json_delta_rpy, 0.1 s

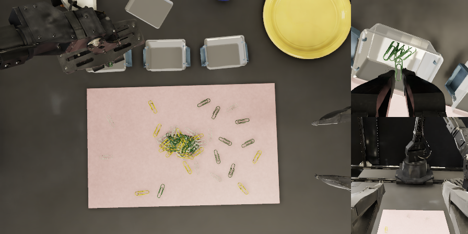R -3 -182 323, -2 100 8, 100 1 2, 62. L 170 139 42, -2 3 -100, 38 -92 -3, 7. Camera 3 -3 862, 7 2 -100, 0 -100 -2

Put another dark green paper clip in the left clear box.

{"left": {"position": {"x": -0.1, "y": 0.1, "z": -0.3}, "grip": 0.05}}
